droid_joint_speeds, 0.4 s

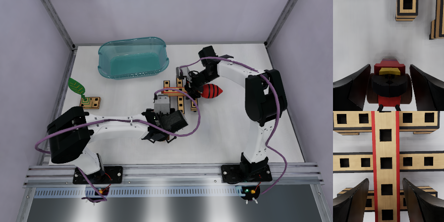R joints 19 113 82 -40 -42 -64, 362 -78 76, -1 71 -71, 100 2 0, 52. L joints -68 92 54 -33 -41 -60, 204 43 75, 71 0 -70, 0 -100 0, 63. Camera -165 17 872, 48 0 -88, -1 -100 -1

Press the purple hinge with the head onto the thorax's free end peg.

[0.00, 0.00, 0.01, 0.00, 0.00, 0.00, 0.40, -0.02, 0.00, -0.02, 0.00, 0.00, -0.02, 0.26]
